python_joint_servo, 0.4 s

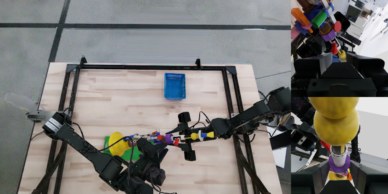R joints 20 88 25 72 8 165, -110 -65 249, -18 97 16, 96 14 23, 36. L joints -35 121 112 -31 -71 25, -155 -41 304, 63 -75 -21, 46 15 87, 27. Camera -296 25 1045, 42 0 -91, 1 -100 0
right.servo_j([0.340, 1.531, 0.428, 1.250, 0.147, 2.879])
right.gripper.move(0.036)
left.servo_j([-0.604, 2.118, 1.953, -0.543, -1.234, 0.442])
left.gripper.move(0.027)

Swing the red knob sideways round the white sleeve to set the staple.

right.gripper.move(0.031)
left.servo_j([-0.589, 2.047, 1.941, -0.684, -1.163, 0.509])
left.gripper.move(0.000)
